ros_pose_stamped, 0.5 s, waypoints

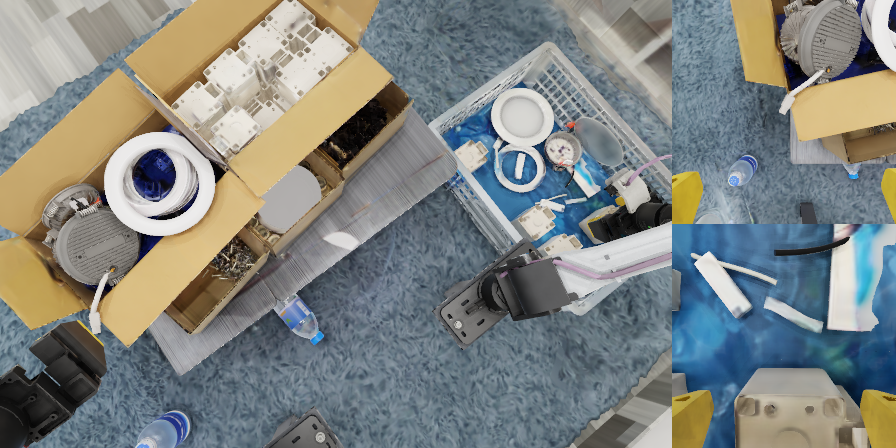R -54 -591 80, 37 0 -93, -3 -100 -2, 79. L 276 275 560, 47 1 -88, -1 -100 -2, 94. Camera 148 -3 996, 15 -11 -98, -61 -79 0
right_pose: {position: {x: -0.0536, y: -0.5907, z: 0.0801}, orientation: {x: -0.982, y: 0.017, z: -0.190, w: 0.006}}
right_gripper: {position: 0.0786}
left_pose: {position: {x: 0.2764, y: 0.2747, z: 0.5601}, orientation: {x: -0.971, y: 0.005, z: -0.240, w: 0.008}}
left_gripper: {position: 0.0944}

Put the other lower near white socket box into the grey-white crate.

right_pose: {position: {x: -0.0390, y: -0.5824, z: 0.1849}, orientation: {x: -0.982, y: 0.030, z: -0.185, w: 0.004}}
right_gripper: {position: 0.0795}
left_pose: {position: {x: 0.2763, y: 0.2747, z: 0.5602}, orientation: {x: -0.971, y: 0.005, z: -0.240, w: 0.008}}
